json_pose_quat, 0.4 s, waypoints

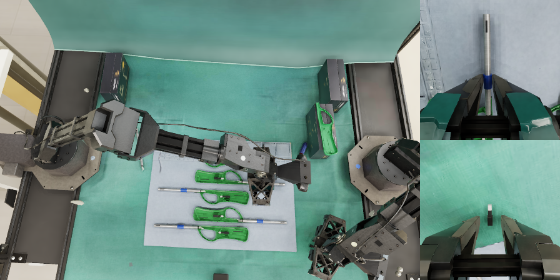R -221 -255 16, 1 1 -100, -94 34 0, 24. L -52 -106 26, 0 -15 -99, -100 1 0, 9. Camera -236 27 890, 33 2 -94, 5 -100 0
{"right": {"position": [-0.221, -0.255, 0.016], "rotation": [0.005, -0.573, 0.819, 0.001], "gripper": 0.024}, "left": {"position": [-0.052, -0.106, 0.026], "rotation": [0.055, 0.702, -0.708, 0.055], "gripper": 0.009}}

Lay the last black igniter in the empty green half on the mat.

{"right": {"gripper": 0.021}, "left": {"position": [-0.052, -0.106, 0.025], "rotation": [0.053, 0.703, -0.708, 0.054], "gripper": 0.000}}
